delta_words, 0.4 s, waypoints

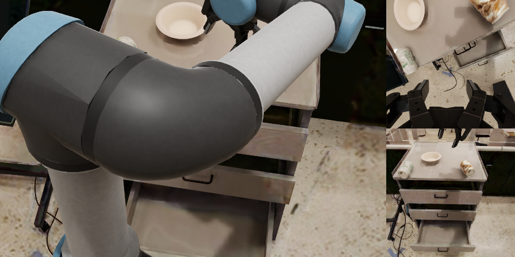R 58 755 794, -31 93 18, 74 36 -57, 59. Camera 1764, 0 80 60, 100 0 0

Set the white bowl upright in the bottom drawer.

R right 27 down 62 away 148 tipaway 8 ccw 9 tipleft 12 close 17
